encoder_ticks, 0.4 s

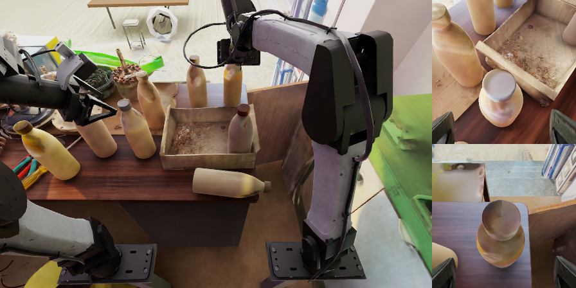R joints 21 113 103 -34 15 14, 526 -85 213, 74 0 -67, 1 -100 1, 75. L joints 27 81 74 -68 48 70, 303 252 233, 49 -59 -64, -76 -65 0, 74. Camera -97 -19 568, 62 0 -78, -1 -100 -2
2290,3339,3221,1665,2224,2206,75,2351,2966,2889,1276,2597,2839,74

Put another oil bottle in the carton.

2293,3344,3234,1665,2231,2209,74,2353,2977,2882,1284,2601,2839,74
